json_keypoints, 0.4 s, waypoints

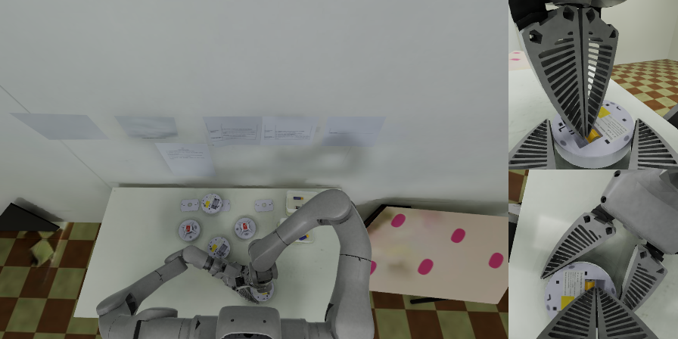R 183 -21 47, 1 2 -100, 97 25 1, 0. L 166 -31 25, -32 -88 -35, -94 35 -1, 110. Camera 38 -21 1296, 48 3 -87, 3 -100 -1
{"right": {"points": [182.1, -24.1, 167.1, 173.4, -23.9, 47.0, 192.8, -18.9, 47.3]}, "left": {"points": [204.3, 74.9, 66.3, 104.5, -8.3, 24.5, 226.5, -53.3, 25.2]}}

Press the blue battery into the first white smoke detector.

{"right": {"points": [183.6, -25.4, 170.5, 164.1, -28.2, 50.7, 199.9, -19.0, 50.3]}, "left": {"points": [203.3, 74.9, 66.9, 107.0, -10.2, 24.9, 224.4, -52.0, 25.2]}}
